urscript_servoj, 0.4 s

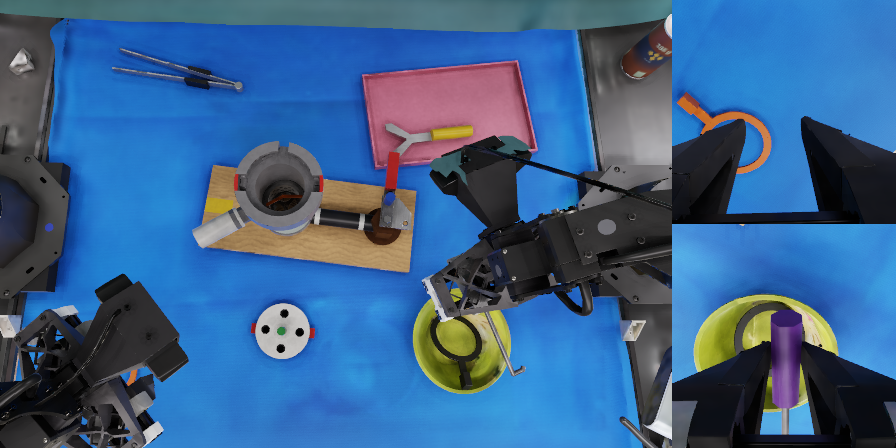R joints 15 -6 27 1 71 82, -81 -170 150, -1 0 -100, 39 -92 -1, 15. L joints -40 -6 26 10 68 -84, -180 207 150, 11 -11 -99, -76 -65 -1, 29. Camera -129 7 668, 21 -3 -98, 1 -100 3
servoj([0.2615, -0.1120, 0.4694, 0.0126, 1.2339, 1.4398]) # right
rq_move(197) # right
servoj([-0.7058, -0.0976, 0.4518, 0.1714, 1.1940, -1.4732]) # left
rq_move(146) # left

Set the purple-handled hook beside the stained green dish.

servoj([0.3007, 0.1290, 0.2308, 0.0123, 1.2716, 1.6465]) # right
rq_move(255) # right
rq_move(148) # left
